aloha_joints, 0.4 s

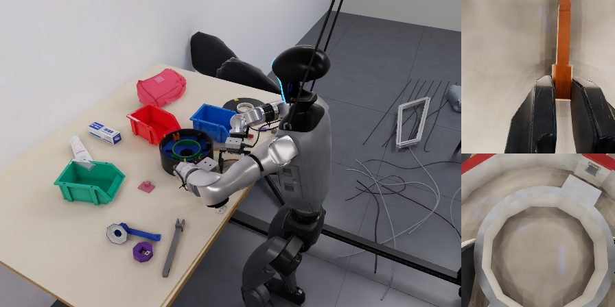R joints -54 -43 54 -10 17 26 63, 199 18 22, -27 65 -71, 92 39 0, 70. L joints -59 77 -69 -8 -27 8 -53, 218 143 19, -8 -50 -86, -99 15 0, 10. Camera -285 827 881, 40 -66 -64, -85 -52 0
[-1.029, 1.342, -1.205, -0.146, -0.474, 0.140, -0.933, 0.12, -0.939, -0.753, 0.947, -0.181, 0.301, 0.456, 1.107, 0.86]

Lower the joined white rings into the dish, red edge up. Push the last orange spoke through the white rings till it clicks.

[-1.037, 1.332, -1.203, -0.198, -0.479, 0.202, -0.913, 0.00, -0.939, -0.754, 0.946, -0.187, 0.303, 0.458, 1.107, 0.36]
